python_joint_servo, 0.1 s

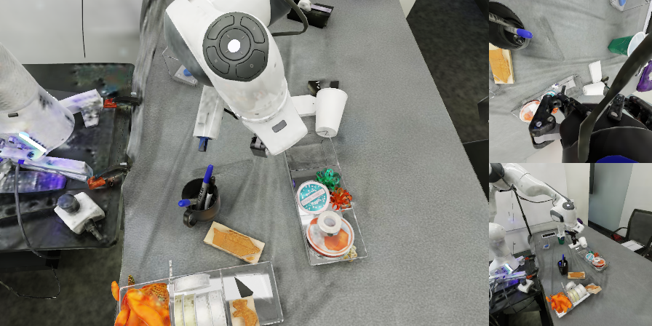R joints 38 23 -60 -126 57 128 -42, 552 -115 207, 21 33 -92, 28 88 38, 88. Camera 464 -479 752, 4 45 -89, 100 -8 1
arm.servo_j([0.671, 0.404, -1.039, -2.195, 1.001, 2.238, -0.726])
arm.gripper.move(0.088)

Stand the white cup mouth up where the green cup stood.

arm.servo_j([0.632, 0.552, -0.972, -2.071, 1.067, 2.192, -0.438])
